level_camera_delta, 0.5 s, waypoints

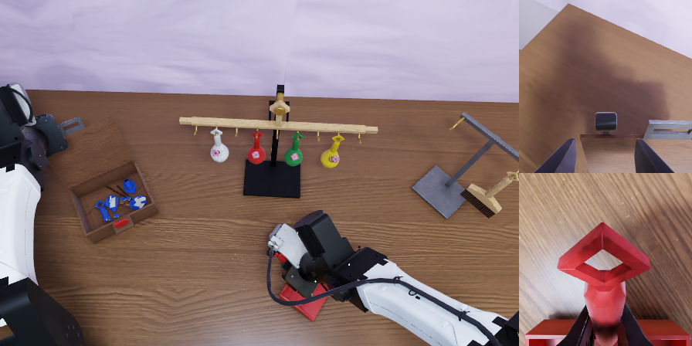R 75 788 206, -41 88 26, 57 2 82, 14. L -414 610 409, -37 66 66, 87 0 49, 39. Camera 849, 2 88 47, 100 -2 0

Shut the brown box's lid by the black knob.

R496482506504500503486 L500502499499500500501
